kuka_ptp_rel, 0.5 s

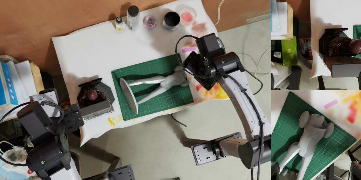R joints 4 89 78 -70 -7 61, 303 -188 165, 15 14 -98, -82 -53 -20, 85. L joints 14 78 98 -83 6 12, 278 281 311, 47 0 -88, 1 -100 0, 98. Camera 162 79 1157, 14 -5 -99, -28 -96 1

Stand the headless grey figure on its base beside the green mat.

R: PTP_REL {A1 1.16, A2 4.19, A3 -3.51, A4 5.68, A5 -3.96, A6 13.07}
R: GRIP(85.2)
